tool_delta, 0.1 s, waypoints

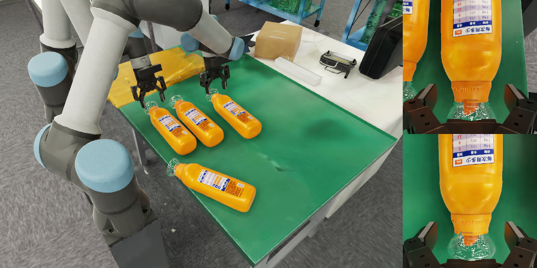R 65 719 1017, 14 96 -22, -84 0 -54, 74. L -197 718 925, 22 93 -30, -81 0 -58, 74. Camera 801, 0 70 72, 100 0 0

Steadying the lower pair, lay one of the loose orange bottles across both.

R498501523500499500500 L494501522500500499500
